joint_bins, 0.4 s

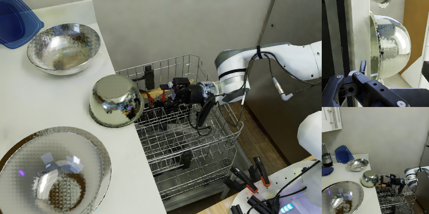R joints -66 82 61 -126 49 129 -62, 258 -492 11, 96 -10 28, -28 2 96, 85. Camera 521 89 759, -27 -56 -79, -90 43 0

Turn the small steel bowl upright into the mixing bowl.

131 126 125 130 134 124 124 247
